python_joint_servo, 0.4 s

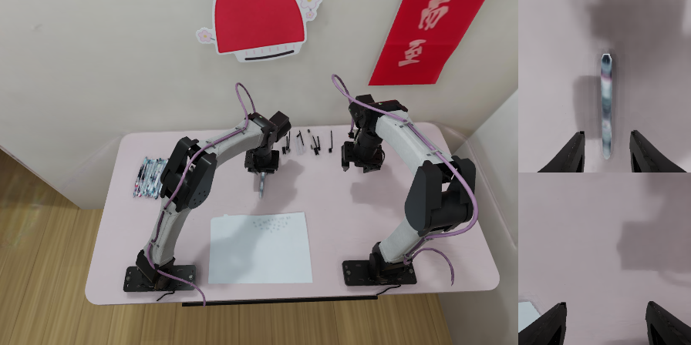R joints 9 95 76 -72 0 17, 283 -266 138, -3 0 -100, -15 -99 1, 54. L joints -43 130 105 -64 0 -35, 325 11 58, 2 -1 -100, -13 -99 1, 30. Camera -160 25 934, 48 0 -88, -2 -100 -1
right.servo_j([0.159, 1.654, 1.320, -1.265, -0.001, 0.303])
right.gripper.move(0.054)
left.servo_j([-0.742, 2.263, 1.835, -1.121, -0.002, -0.617])
left.gripper.move(0.030)

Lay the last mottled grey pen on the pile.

right.servo_j([0.150, 1.623, 1.312, -1.279, 0.001, 0.287])
left.servo_j([-0.750, 2.304, 1.835, -1.123, 0.000, -0.625])
